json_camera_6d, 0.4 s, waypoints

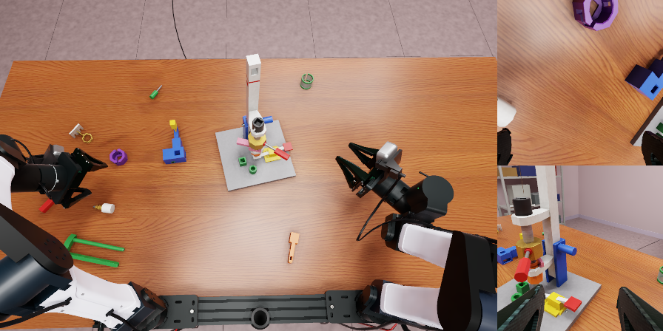R 226 -27 666, -71 -65 27, 71 -65 29, 46. L -382 32 718, 39 5 92, 58 -79 -20, 83. Camera 795, 1 -37 -93
{"right": {"position": [0.226, -0.027, 0.666], "rotation": [0.012, -0.395, -0.919, 0.707, -0.647, 0.287], "gripper": 0.046}, "left": {"position": [-0.382, 0.032, 0.718], "rotation": [-0.718, -0.610, 0.336, 0.577, -0.791, -0.203], "gripper": 0.083}}

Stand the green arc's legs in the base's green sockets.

{"right": {"position": [0.230, -0.026, 0.664], "rotation": [0.012, -0.386, -0.922, 0.717, -0.640, 0.277], "gripper": 0.046}, "left": {"position": [-0.435, 0.168, 0.708], "rotation": [-0.892, -0.011, 0.453, 0.199, -0.907, 0.371], "gripper": 0.084}}
